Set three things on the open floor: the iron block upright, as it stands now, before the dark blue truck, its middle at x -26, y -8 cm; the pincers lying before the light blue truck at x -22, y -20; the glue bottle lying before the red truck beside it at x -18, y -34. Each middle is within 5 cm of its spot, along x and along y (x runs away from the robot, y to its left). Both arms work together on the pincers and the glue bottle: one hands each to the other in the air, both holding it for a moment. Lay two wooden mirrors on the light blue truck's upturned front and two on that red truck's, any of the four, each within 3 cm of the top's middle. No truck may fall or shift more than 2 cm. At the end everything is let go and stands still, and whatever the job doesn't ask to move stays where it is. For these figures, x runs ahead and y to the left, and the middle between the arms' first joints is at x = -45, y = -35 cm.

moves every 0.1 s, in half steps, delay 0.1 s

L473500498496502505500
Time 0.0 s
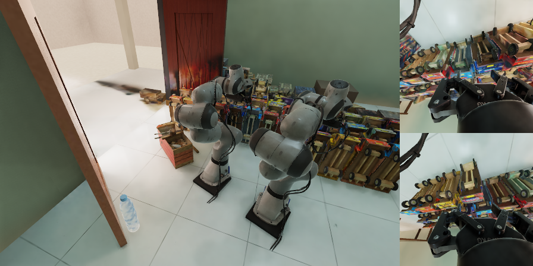C534 R676644478534586538425500566088e564606376 L576650563530588535424500565087e491606439

L444502497492504509500
L405500495485506514500
L386500492483506517500
L373500491482508518500
L372500493482508518500
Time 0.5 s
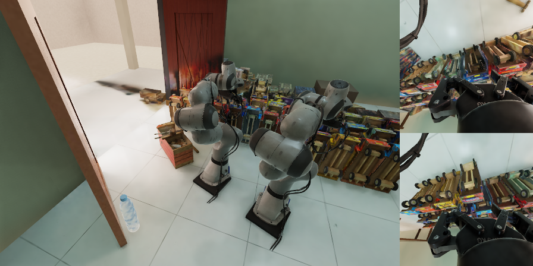C534 R676644478534586538425500566088e564606376 L556651562522594525427499568087e491607437

L372502493480508520500
L372502496480508520500
L375500496480508520500
L372502493482508518500
L370504492480508520500
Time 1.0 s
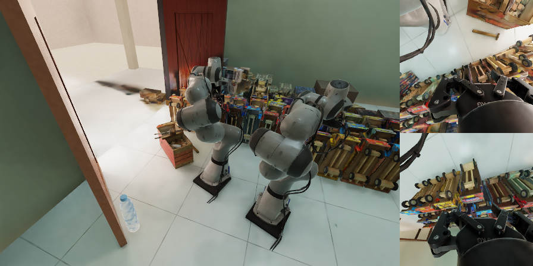C534 R676644478534586538425500566088e564606376 L522652560506600507432499573087e494603439

L372506490480508520500
L376516488480508520500
L378526482482508521500
L382542472482508521500
L386548471482508521500
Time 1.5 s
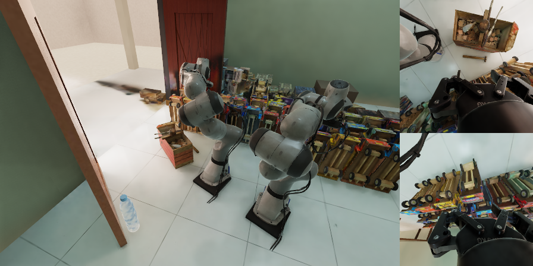C534 R676644478534586538425500566088e564606376 L489656555487599489437500578087e497598443

L391556467485508521500
L393562469485508521500
L410564470486508520500
L421562475487508518500
L448544484493506515500
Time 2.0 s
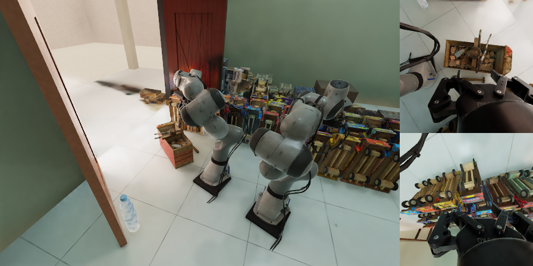C534 R676644478534586538425500566088e564606376 L463671547468592477443501582087e499597444

L464532487495504509500
L483512496
L493504499
hold
hold
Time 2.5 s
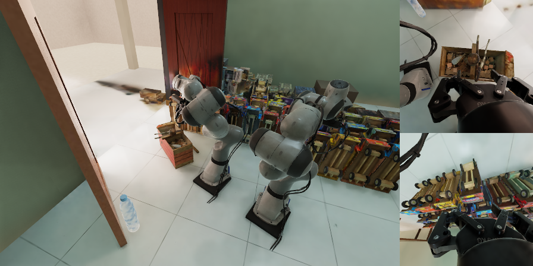C534 R676644478534586538425500566088e564606376 L457677544463589475444500583087e500596445

hold
L484522491
L469544481
L460568473
L457570474
L464554480
L475540486
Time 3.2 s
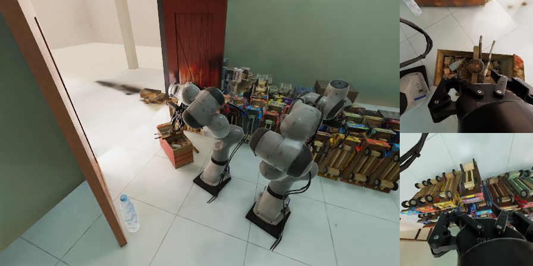C534 R676644478534586538425500566088e564606376 L449689539463589474444501583087e500597443

L485526493
L490526494
L494516498500500500460
L497506500502500501460
L499500502502500501460
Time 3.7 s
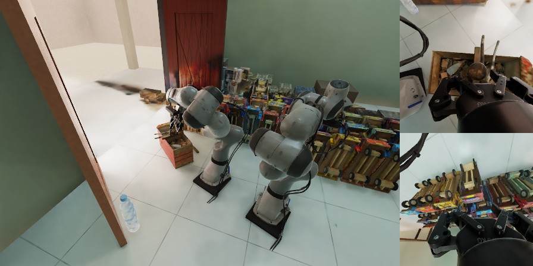C534 R676644478534586538425500566088e564606376 L445695537463589475445501583078e500597444

L500500500500500500460
L501500498500500500460
L501502498500500500460
L503502500500500500460
L501502498500500500460
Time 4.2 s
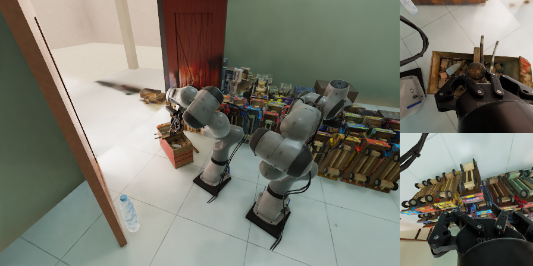C534 R676644478534586538425500566088e564606376 L445695537462589475445500583053e500596444

L510472501500496500490
L517440504500492500490
L557428510500470500490
L593442511500450500490
L624482512497438500490
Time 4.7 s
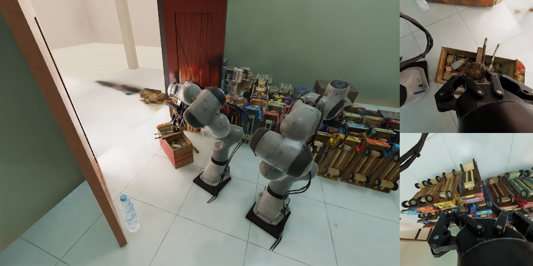C534 R676644478534586538425500566088e564606376 L453686537467590470432500573053e502595444

L623498513497436503490
L620514505498434499490
L621520501500434500490
L623528495500434500490
L626534495500436500490
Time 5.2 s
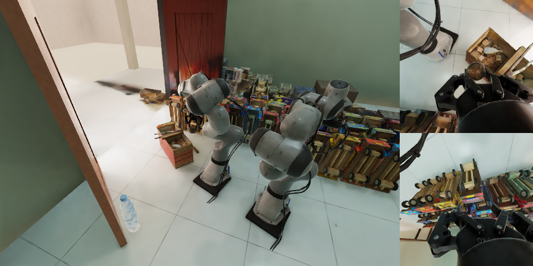C534 R676644478534586538425500566088e564606376 L486690538491589455402500520053e505588456

L625536496500436500490
L621536493500434500490
L624538493500436500490
L626540495503436500490
L618556498503446500490
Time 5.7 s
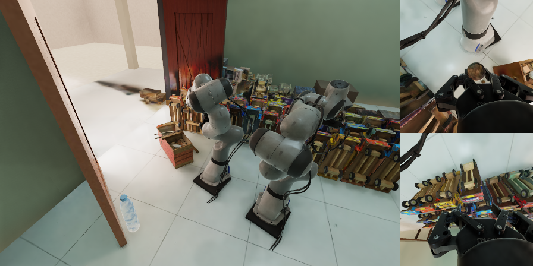C534 R676644478534586538425500566088e564606376 L519701535518589457408500460053e508586458

L609574501503456500490
L589602507500474500490
L572614514502490501490
L545612518
L533602517
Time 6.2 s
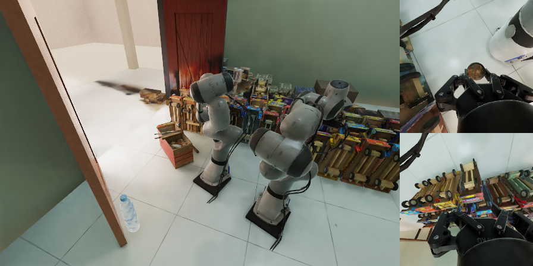C534 R676644478534586538425500566088e564606376 L542725534528589465423500437053e512581473

L517572514
L508550512
L505528512
L503524508
L502516507
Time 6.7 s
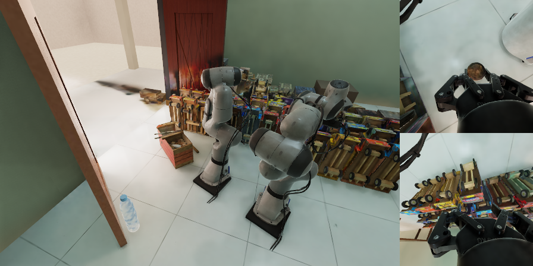C534 R676644478534586538425500566088e564606376 L545741535528589465423500436053e526579501

L503508508
L503500508501500498529
L502496507501500498529
L502496507500502500529
L503496505500502500521
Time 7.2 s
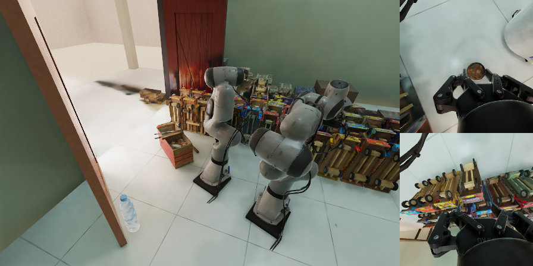C534 R676644478534586538425500566088e564606376 L545743535529589465423500436065e530580505

L502498504500500500511
hold
hold
hold
L502470504
L502440507
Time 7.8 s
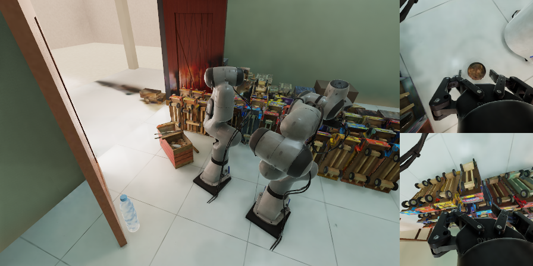C534 R676644478534586538425500566088e564606376 L545742536528589465423499437082e528580501

L490398505
L476380500
L453374499
L440378496
L420392495500498503462
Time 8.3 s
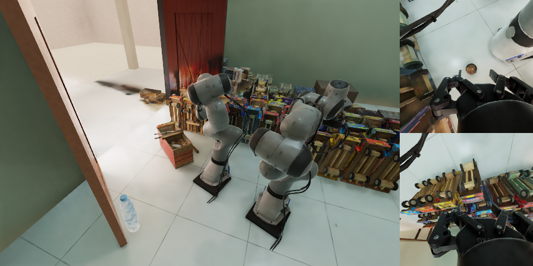C534 R676644478534586538425500566088e564606376 L540715537530589466423501436082e507584466

L412398495503496505462
L394418501507490511466
L383434505510484513476
L374454508511480515486
L372462509513480516500
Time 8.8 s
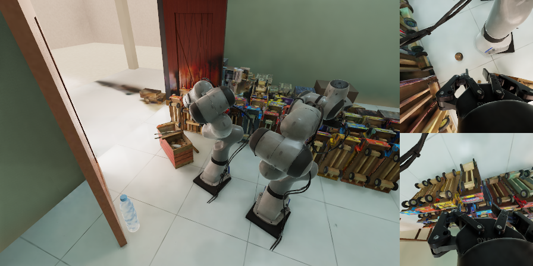C534 R676644478534586538425500566088e564606376 L514693539526593474430500429045e511593443

L370464507514480517500
L372464509514478517500
L372474483514476520500
L376486460515474523500
L398504423515472526500
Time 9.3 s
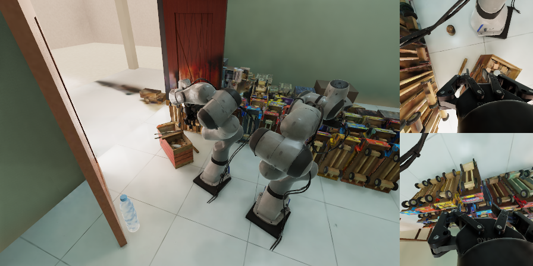C534 R676644478534586538425500566088e564606376 L480684538513599491447499415043e520596436

L414514400513472525500
L437532401512476523500
L445542416509480521500
L470550456504488514500
L485546484503494508500e510508495
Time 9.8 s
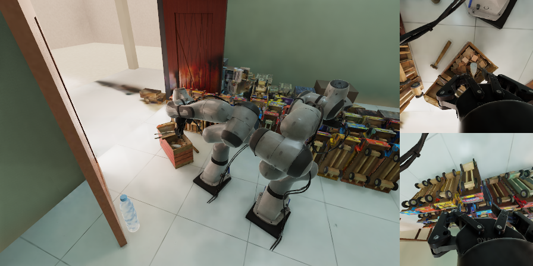C534 R676644478534586538425500566088e564606376 L461691516495600502467500406043e541607424

L493526502e490502497
L496508499
L497496497
hold
hold
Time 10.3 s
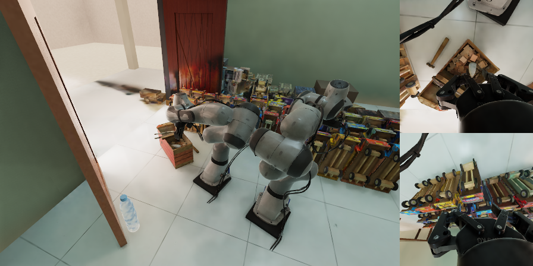C534 R676644478534586538425500566088e564606376 L460695516492600504469501405043e541608423

hold
L497528500
L496558502497498500500
L495574506
L492564506500498500500
L492544503
L493534502
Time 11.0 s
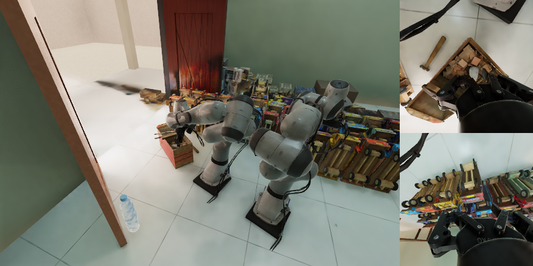C534 R676644478534586538425500566088e564606376 L460708516493600502470500405043e537602428

L497518503e483500498
L499512502e484504494
L499506502502500501460
L498502499500500500460
L500500500500500500460
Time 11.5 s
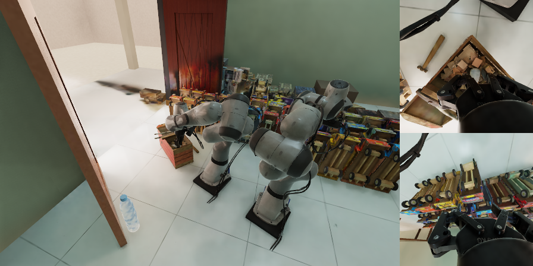C534 R676644478534586538425500566088e564606376 L459712516492600502470500405035e534601429

L500502500500500500470
L500500500500500500475
L500500500500500500475
L500472500500500500475
L500442500
L507400504500508500490
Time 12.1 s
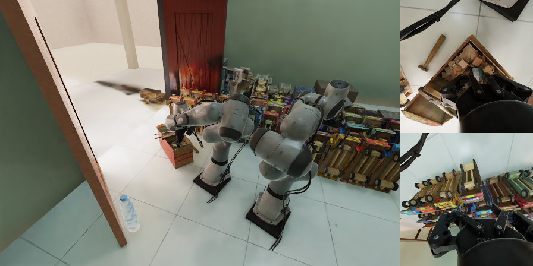C534 R676644478534586538425500566088e564606376 L459709517492600503470500405025e534603427

L513384509500518500490
L528398535502542501490
L537424555502564501490
L545448567503570500490
L542448562503570503490
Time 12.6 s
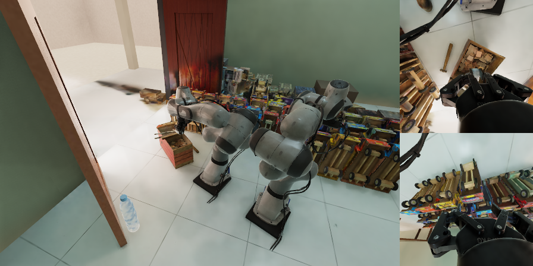C534 R676644478534586538425500566088e564606376 L465685525492599508438501422025e534614419

L543448558503570503490
L550452556503570503490
R472498511499486502500 L557454557503570500490
R445494521497472500500 L562456553503570500490
R405488534496456502500 L569460549503570500490e415518514
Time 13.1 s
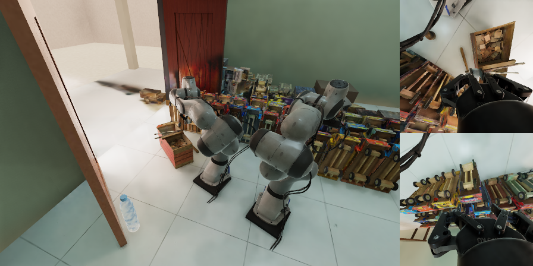C534 R673644480531586539421501561088e566607374 L478673541497599515403501478025e515619417

R387486540496446502500 L574462545503568500490e416516521
R376488546495440503500 L568472537504556498490
R377488548496438502500 L556478530503544500490
R376490552494438500500 L558480521503546500490
R377492555494438500500 L568478522501552498490
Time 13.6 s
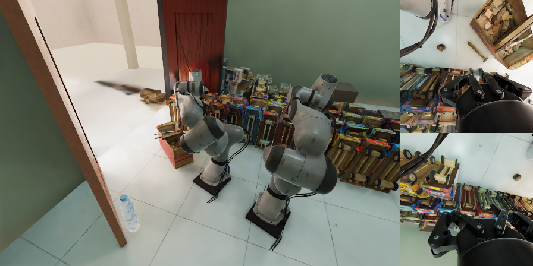C534 R643641491508588546401502512088e580611361 L495666552506598517405500531024e496622423

R380496560493438502460 L584478519503560497490
R384498564493438502460 L593480514503568497490
R386502566493438499461 L599482498503570497490
R388504570494438498471 L597486488501570496490
R391508575496438499481 L597490475501570496490
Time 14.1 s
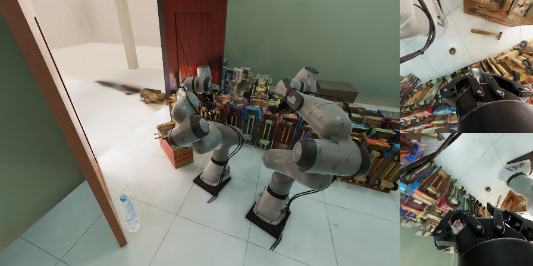C534 R611641507483591538411502455061e602600366 L519662555517598513440500580024e480624433

R393510579496438499490 L598494468501570496490
R396512582494438498500 L600496460501570496490
R397514583494438498500 L600498457500570494490
R411512576496446499500 L592498460500564494490
R422512567496452499500 L582498465501558496490
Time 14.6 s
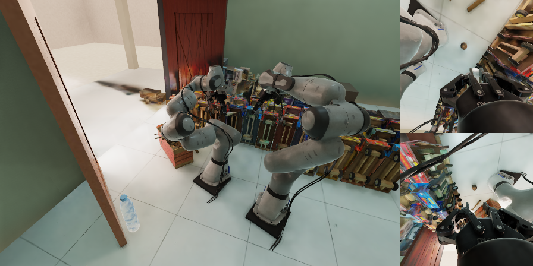C534 R583645527469593519450501413046e614583393 L545661546526597499502501600024e466627448

R448506545498466499500 L555498476501540498490
R463504531497476500500 L537498484501526498490
R487500512500490500500 L515496495501512498490
R495498503 L504498498
hold
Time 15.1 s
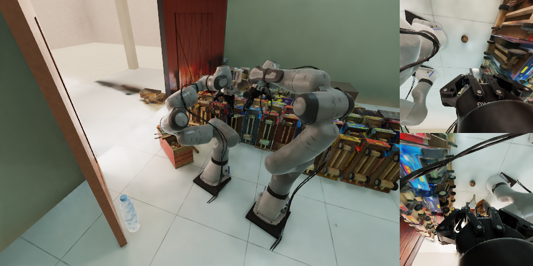C534 R572647536467594510471500404046e613578411 L556661541527596492529500596024e461626460

hold
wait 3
R480520504500498500500
R461540512499494502500
R456548515
R470538514
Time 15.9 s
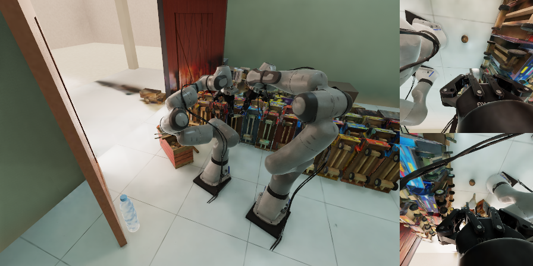C534 R566654538466594509474499404046e612578413 L556661541527596492529500596024e461626460

R483524504
R487522502
R495514503502498501460
R497504503502498501460
R498498499499500502460
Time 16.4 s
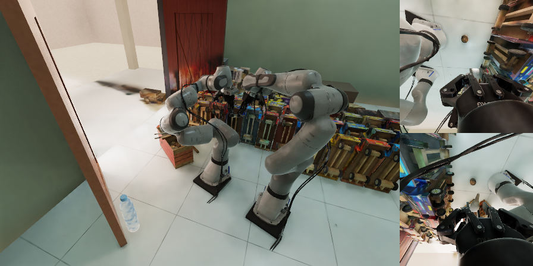C534 R564658538466594509474500403038e611578416 L556661541527596492529500596024e461626460

R500500500499500502467
R500500500499500502477
R500500500500500500482
R500500500500500500482
R500500500500500500482
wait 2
L499500502500500500520
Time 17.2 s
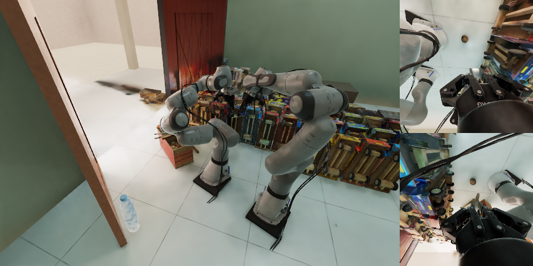C534 R564658538466594509474500403018e611578416 L556661541527596492529500596024e461626459

L499500502500500500520
L500500500500500500520
L501500498499500502512
R525512492 L480480504
R553526485 L460456510
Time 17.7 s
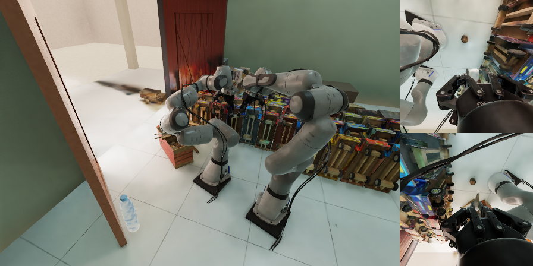C534 R564658538466594509474500403018e611578415 L556660542526596493529500596044e461626459

R580554465502502501490 L418448525498496499500
R584568454502504501490 L393460532498492499500
R581584443503506503490 L376482541500488497500
R579584444503506503490 L374490542501486498500
R579586441502506504490 L373498541500486500500
